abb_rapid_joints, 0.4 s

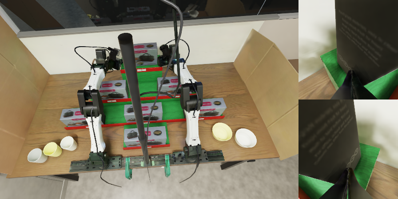R joints 6 129 117 -20 -25 -2, 625 -120 230, 71 50 -49, 46 -86 -21, 0. L joints -3 130 119 -20 34 11, 623 133 233, 68 -58 -44, -60 -79 12, 0. Camera -188 -26 972, 54 -1 -84, -6 -100 -3
T_ROB_R: MoveAbsJ [5.8,129.0,117.4,-20.4,-25.4,-2.4], vmax, fine, tool0;
T_ROB_R: g_MoveTo 0.0;
T_ROB_L: MoveAbsJ [-2.7,130.3,119.5,-20.0,34.2,11.4], vmax, fine, tool0;
T_ROB_L: g_MoveTo 0.0;

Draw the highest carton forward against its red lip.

T_ROB_R: MoveAbsJ [8.2,118.9,104.4,-15.5,-28.7,-1.8], vmax, fine, tool0;
T_ROB_L: MoveAbsJ [-4.8,120.5,106.7,-15.4,38.1,11.2], vmax, fine, tool0;
